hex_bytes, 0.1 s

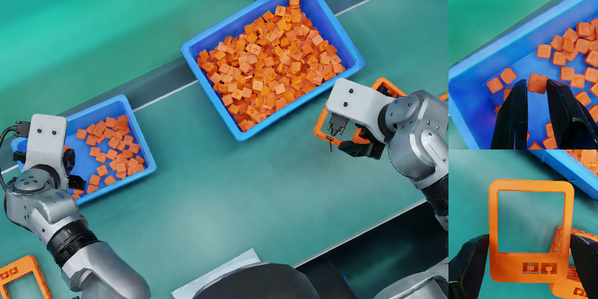R 193 929 224, -33 93 15, 43 0 91, 63. L -250 974 194, 4 84 55, 99 4 -14, 17. Camera 1029, 0 98 20, 100 0 0

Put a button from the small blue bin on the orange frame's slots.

86A77882F82F8037815BB8048107C17C480283CF99
